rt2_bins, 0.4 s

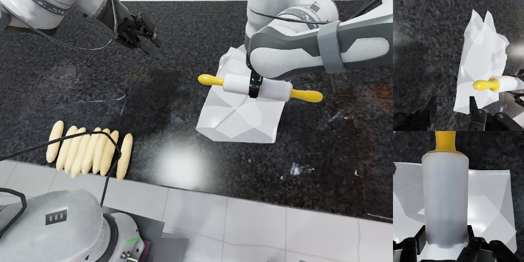R 527 -16 115, 0 -1 -100, -100 5 0, 59. L 553 314 223, 6 -57 -82, 8 -82 57, 50. Camera 78 -15 717, 39 22 -89, 24 -96 -13

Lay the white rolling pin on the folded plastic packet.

0 137 131 97 128 129 128 201 128 128 128 128 128 128 111
